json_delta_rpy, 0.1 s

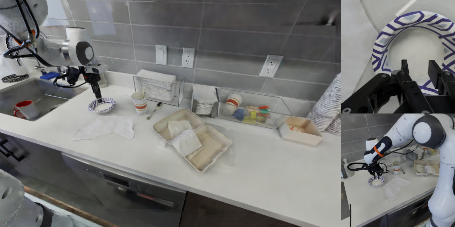R 536 214 252, -1 2 -100, 65 76 1, 33. Camera 29 -363 682, 75 23 -62, 31 -95 3

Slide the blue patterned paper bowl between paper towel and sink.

{"arm": {"position": {"x": 0.2, "y": 0.0, "z": 0.3}, "rotation": {"roll": 0.1, "pitch": 0.1, "yaw": 0.1}}}
